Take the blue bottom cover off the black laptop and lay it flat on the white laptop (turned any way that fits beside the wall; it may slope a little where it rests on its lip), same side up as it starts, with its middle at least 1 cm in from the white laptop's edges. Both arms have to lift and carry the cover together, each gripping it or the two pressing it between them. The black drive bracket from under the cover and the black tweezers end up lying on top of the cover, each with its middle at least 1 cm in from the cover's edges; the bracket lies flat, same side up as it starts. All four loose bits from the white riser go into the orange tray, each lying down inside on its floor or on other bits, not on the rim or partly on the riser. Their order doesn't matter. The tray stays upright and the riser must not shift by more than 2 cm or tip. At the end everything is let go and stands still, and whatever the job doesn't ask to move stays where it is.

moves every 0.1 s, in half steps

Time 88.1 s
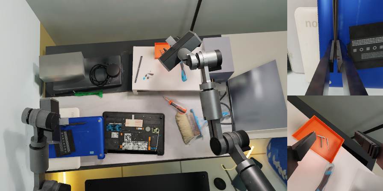C575 R523797385487581557574470560064e557750276 L414818303511599507510506401004e409780241

hold
hold
hold
hold
L500500500500500500514
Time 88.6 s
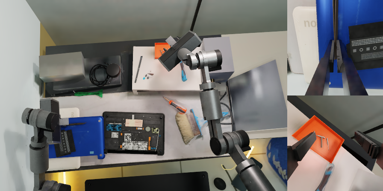C575 R523797385487581557574470560064e557750276 L414818303510599507510506401004e409780241

L500500500500500500514
L500500500500500500508
hold
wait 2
L500486500
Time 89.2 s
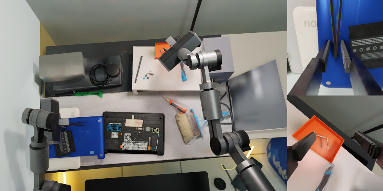C575 R523797385487581557574470560064e557750276 L413818303510599507509506401017e409780242

L500472500
L500436500500500500506
L500406500500500500506
L501442504
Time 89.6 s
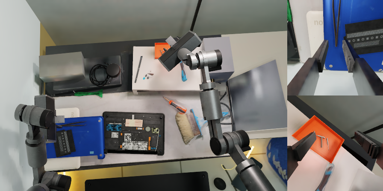C575 R523797385487581557574470560064e557750276 L413804303510599507509506401023e410776248

L501488504
hold
hold
hold
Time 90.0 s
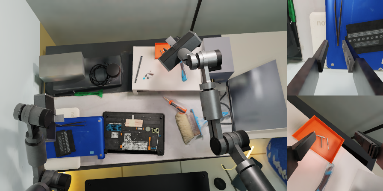C575 R523797385487581557574470560064e557750276 L413803303510599508509507401023e410775249

hold
hold
hold
hold
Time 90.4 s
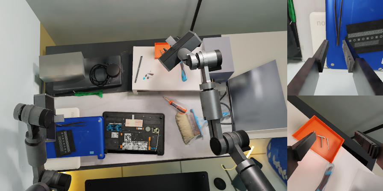C575 R523797385487581557574470560064e557750276 L413804303510599508509507401023e410775249

hold
hold
hold
hold
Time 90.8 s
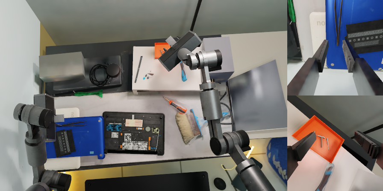C575 R523797385487581557574470560064e557750276 L413804303510599508509507401023e410775249

done
